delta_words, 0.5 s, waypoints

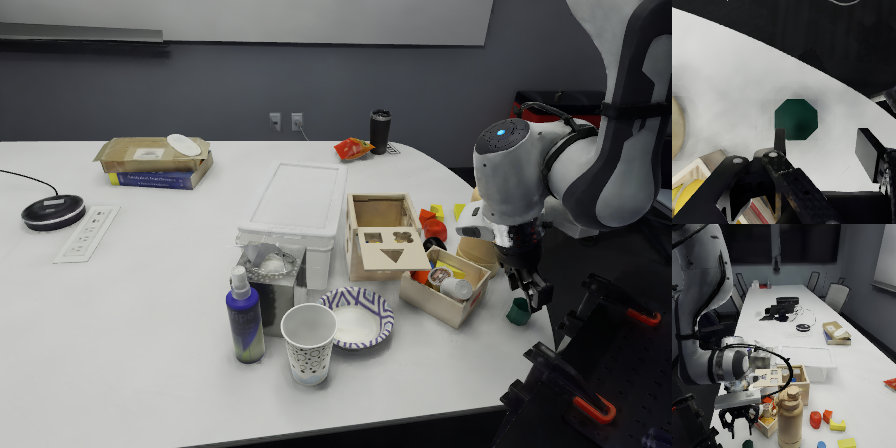R 364 511 535, 40 92 7, 21 -2 -98, 55. Camera 592, 2 56 83, 100 -3 0

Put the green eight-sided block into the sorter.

R left 4 down 9 away 11 tipaway 1 ccw 1 open 1
